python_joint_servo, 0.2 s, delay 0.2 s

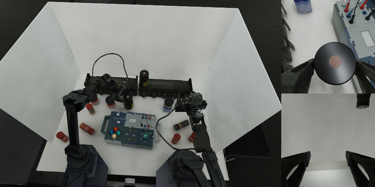R joints 7 -53 60 -2 3 -2, 301 -262 389, 97 14 -18, -15 99 -3, 67. L joints -11 30 1 -46 75 117, 399 72 152, -26 -66 -71, -94 34 3, 66. Camera -161 -48 1096, 54 3 -84, 5 -100 0
right.servo_j([0.123, -0.926, 1.041, -0.032, 0.049, -0.042])
right.gripper.move(0.067)
left.servo_j([-0.198, 0.529, 0.012, -0.800, 1.301, 2.044])
left.gripper.move(0.066)

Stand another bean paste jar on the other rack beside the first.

left.servo_j([-0.186, 0.455, -0.236, -0.786, 1.439, 1.750])
left.gripper.move(0.026)
